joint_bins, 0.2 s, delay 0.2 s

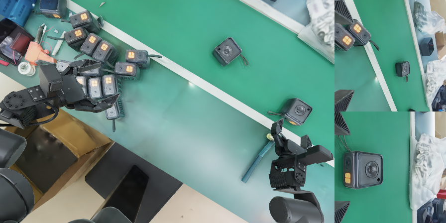R joints -40 -50 71 -83 -73 2 -23, 610 -262 62, 83 13 -54, 16 -99 0, 108. L joints 56 7 46 -161 24 49 -35, 263 329 221, 78 -22 -59, -26 -97 2, 108. Camera 296 127 749, 1 2 -100, 69 -72 -1

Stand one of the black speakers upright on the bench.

128 128 128 129 128 128 128 255 128 128 128 128 128 128 128 255
